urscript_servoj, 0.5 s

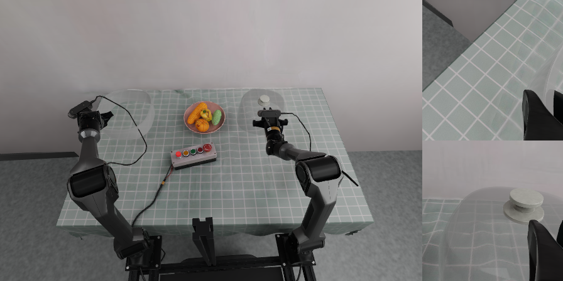R joints 10 107 -55 18 -43 -13, 510 -226 143, 99 -2 -15, -2 -100 1, 17. L joints 19 103 -86 12 37 -26, 447 482 167, 52 37 -77, 63 -78 6, 10. Camera -107 10 884, 54 1 -84, -2 -100 -2
servoj([0.1722, 1.8757, -0.9554, 0.3085, -0.7531, -0.2209]) # right
rq_move(211) # right
servoj([0.3340, 1.8057, -1.5017, 0.2142, 0.6530, -0.4572]) # left
rq_move(230) # left

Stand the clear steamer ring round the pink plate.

rq_move(209) # right
servoj([0.1706, 1.7923, -1.6339, 0.1698, 0.7689, -0.3838]) # left
rq_move(255) # left
